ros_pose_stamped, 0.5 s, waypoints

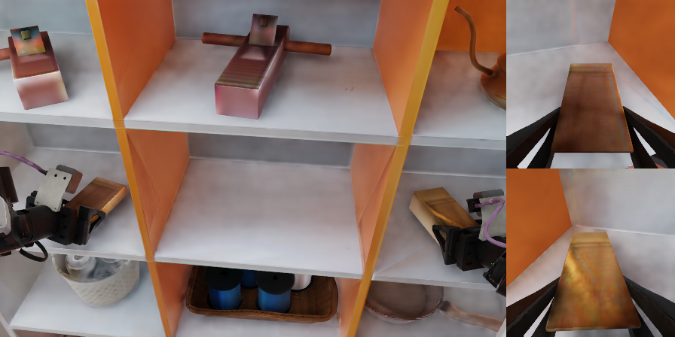R 442 -376 40, 89 30 -35, 30 -95 -4, 66. L 427 331 40, 82 -27 -51, -31 -95 2, 76. Camera -132 -48 617, 78 7 -62, 8 -100 0
right_pose: {position: {x: 0.4422, y: -0.3763, z: 0.0395}, orientation: {x: -0.815, y: -0.114, z: -0.559, w: 0.103}}
right_gripper: {position: 0.0663}
left_pose: {position: {x: 0.4269, y: 0.3309, z: 0.0398}, orientation: {x: 0.858, y: -0.132, z: 0.489, w: 0.085}}
left_gripper: {position: 0.0757}

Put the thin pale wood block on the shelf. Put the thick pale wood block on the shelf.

right_pose: {position: {x: 0.4442, y: -0.3781, z: 0.0472}, orientation: {x: -0.807, y: -0.125, z: -0.570, w: 0.096}}
right_gripper: {position: 0.0246}
left_pose: {position: {x: 0.4268, y: 0.3308, z: 0.0389}, orientation: {x: 0.858, y: -0.132, z: 0.490, w: 0.085}}
left_gripper: {position: 0.0348}
